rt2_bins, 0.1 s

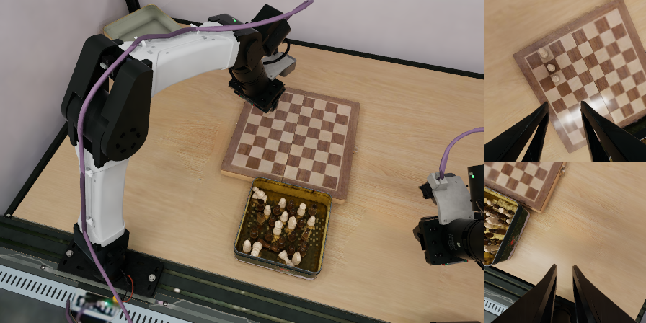R 176 -242 134, 37 17 -91, 42 -91 0, 20. L 411 99 108, 31 -19 -93, -45 -89 3, 41. Camera -119 6 725, 51 14 -85, 27 -96 0

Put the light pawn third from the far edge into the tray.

0 128 128 128 128 128 128 197 130 128 125 128 128 128 130
